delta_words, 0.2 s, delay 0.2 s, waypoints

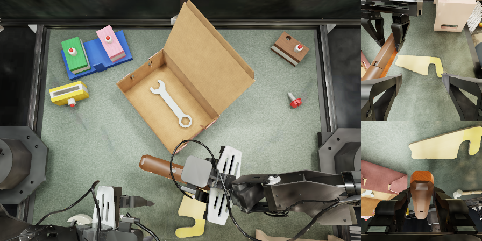R 37 600 -33, -52 85 7, -29 -10 -95, 36. L -67 531 -111, 70 71 -2, -1 -1 -100, 57. Camera 712, 0 98 18, 100 0 0

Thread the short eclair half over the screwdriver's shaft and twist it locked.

R left 23 up 10 away 71 tipnear 6 cw 13 tipleft 2 close 36 L right 2 up 4 near 4 cw 1 open 1
